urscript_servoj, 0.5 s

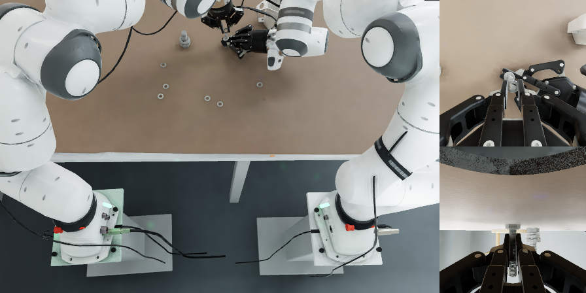R joints -1 25 25 -123 112 141 28, 558 -34 25, 33 85 -41, -93 36 -1, 10. L joints -30 22 -13 -102 4 136 -44, 553 -30 94, 15 -17 -97, 6 -98 18, 18. Camera -219 6 985, 37 -2 -93, 0 -100 2
servoj([-0.0133, 0.4368, 0.4346, -2.1542, 1.9634, 2.4654, 0.4870]) # right
rq_move(227) # right
servoj([-0.5249, 0.3772, -0.2197, -1.7762, 0.0670, 2.3783, -0.7764]) # left
rq_move(203) # left

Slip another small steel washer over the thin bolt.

servoj([-0.0087, 0.4451, 0.4331, -2.1516, 1.9541, 2.4752, 0.4908]) # right
rq_move(255) # right
servoj([-0.5275, 0.3989, -0.2148, -1.7846, 0.0727, 2.4074, -0.7811]) # left
rq_move(254) # left
